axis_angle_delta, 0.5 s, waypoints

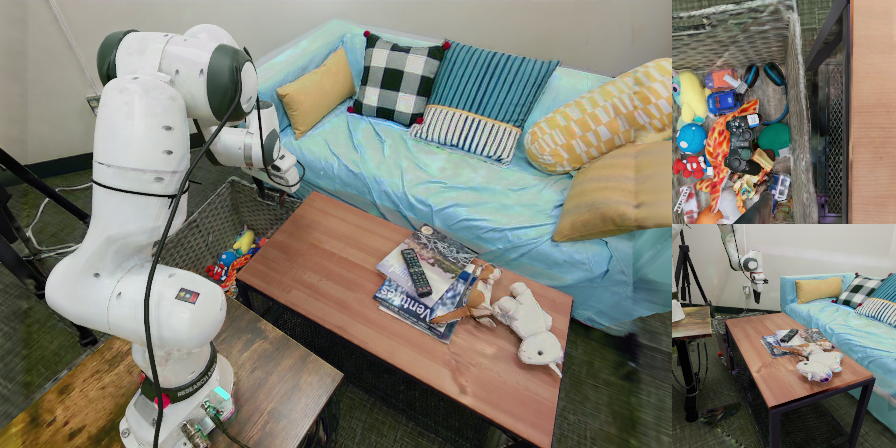R 523 253 562, -2 -2 -100, 2 -100 2, 79. Camera -65 -383 1369, 57 37 -73, 56 -83 1

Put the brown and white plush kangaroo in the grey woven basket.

position: 1.4 -22.8 1.2; rotation: 0.42 -0.41 0.81 2.4; gripper: 7.9
